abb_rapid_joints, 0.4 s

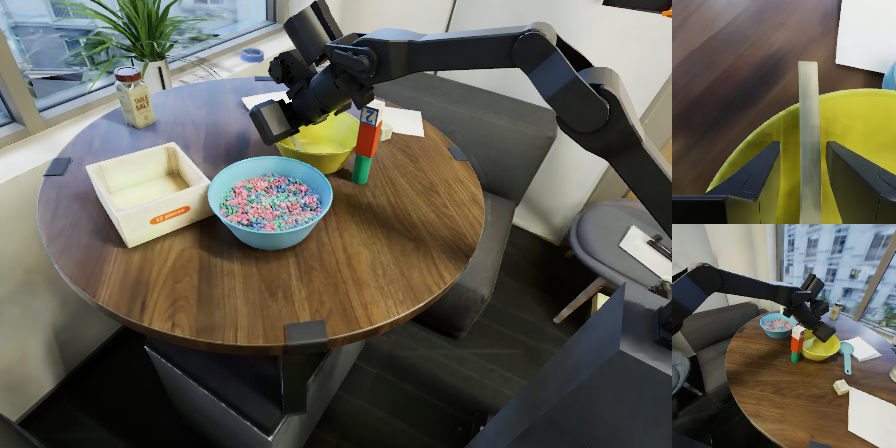R joints 4 148 130 -27 11 8, 663 9 66, 70 -14 -70, -17 -99 4, 22. Camera 269 497 405, 35 -65 -67, -83 -55 10
MoveAbsJ [3.5,147.6,130.0,-27.5,10.7,7.9], vmax, fine, tool0;
g_MoveTo 22.4;

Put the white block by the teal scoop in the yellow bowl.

MoveAbsJ [3.5,147.2,129.6,-27.2,10.6,8.1], vmax, fine, tool0;
g_MoveTo 18.9;
